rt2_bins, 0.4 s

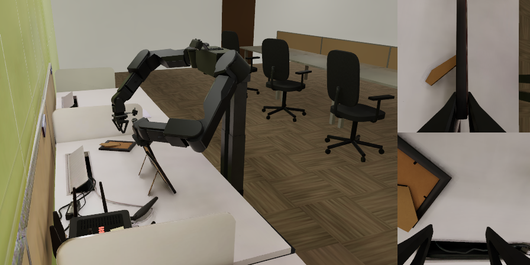R 542 -328 150, -4 11 -99, -12 99 11, 67. L 475 11 181, -26 -56 -79, -93 -9 36, 14. Base. Camera 838 1626 839, -34 -87 -34, -93 37 0

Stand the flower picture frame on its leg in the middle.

0 128 127 127 127 128 128 81 127 128 126 129 128 127 255 128 128 128
